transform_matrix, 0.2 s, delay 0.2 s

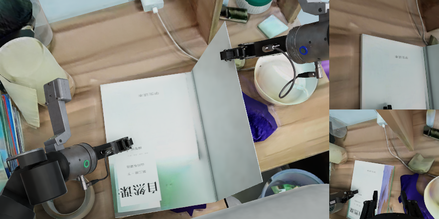R 396 -184 198, 41 39 -82, 1 -91 -42, 45. L 346 54 18, 23 -59 -78, -12 -81 57, 0. Camera 111 48 865, 32 -10 -94, -31 -95 0
right matrix: 0.910 0.005 0.414 0.396 -0.171 -0.906 0.387 -0.184 0.377 -0.423 -0.824 0.198; gripper: 0.045
left matrix: 0.966 -0.124 0.227 0.346 0.034 -0.810 -0.586 0.054 0.256 0.574 -0.778 0.018; gripper: 0.000

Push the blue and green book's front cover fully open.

right matrix: 0.913 -0.005 0.407 0.381 -0.168 -0.915 0.366 -0.257 0.371 -0.403 -0.837 0.148; gripper: 0.054
left matrix: 0.967 -0.120 0.226 0.346 0.035 -0.813 -0.582 0.055 0.253 0.570 -0.781 0.015
